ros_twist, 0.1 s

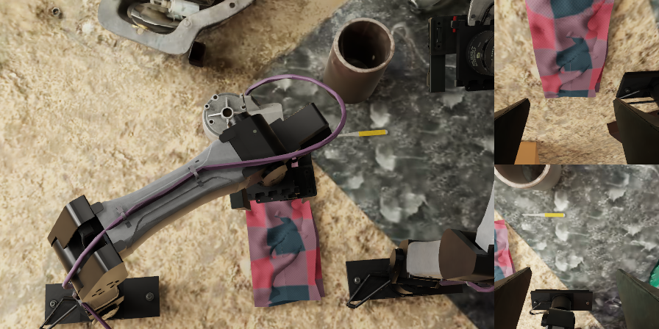R 273 -325 316, 47 -2 -88, -1 -100 1, 87. L 139 -45 158, 7 -12 -99, 4 -99 13, 86. Camera -48 16 1095, 26 -2 -97, -8 -100 0

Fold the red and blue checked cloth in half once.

right_twist: {linear: {x: 0.000, y: 0.000, z: 0.000}, angular: {x: 0.00, y: 0.00, z: 0.00}}
right_gripper: {position: 0.087}
left_twist: {linear: {x: 0.059, y: 0.135, z: 0.113}, angular: {x: -0.15, y: -0.11, z: 0.00}}
left_gripper: {position: 0.087}
